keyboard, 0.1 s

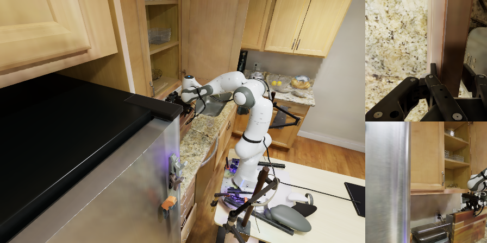R 5 786 1234, -12 98 13, -89 -16 42, 34. Camera 1083, 0 57 82, 100 0 0

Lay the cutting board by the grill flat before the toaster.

> d6 f2 s3 k3 q1 j3 x1
